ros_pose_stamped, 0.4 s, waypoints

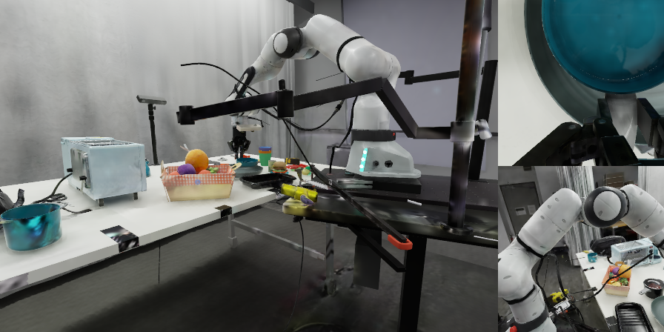R 646 -299 83, 1 0 -100, 48 87 1, 28. Camera -40 1002 310, 43 -89 -19, -90 -43 0
pose: {position: {x: 0.6461, y: -0.2986, z: 0.0832}, orientation: {x: 0.250, y: 0.968, z: 0.002, w: 0.004}}
gripper: {position: 0.0276}

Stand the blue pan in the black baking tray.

pose: {position: {x: 0.5527, y: -0.2061, z: 0.1169}, orientation: {x: -0.034, y: 0.999, z: -0.002, w: 0.000}}
gripper: {position: 0.0000}
